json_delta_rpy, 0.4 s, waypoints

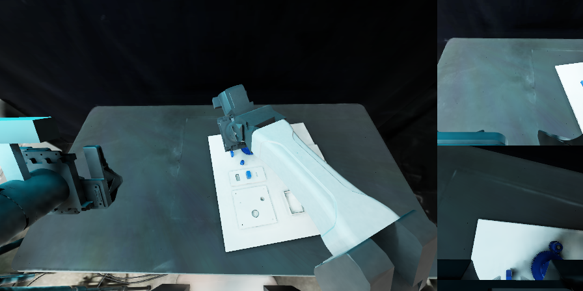R 518 -20 64, 52 15 -84, 28 -96 0, 27. L 338 258 233, 75 2 -67, 2 -100 -1, 74. Camera 232 14 552, 51 3 -86, 1 -100 -2

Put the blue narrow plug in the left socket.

{"right": {"position": {"x": -5.4, "y": -1.0, "z": -9.2}, "rotation": {"roll": -0.5, "pitch": 1.2, "yaw": 1.3}}, "left": {"position": {"x": 0.0, "y": -0.2, "z": -0.1}, "rotation": {"roll": -0.1, "pitch": 0.1, "yaw": 0.0}}}
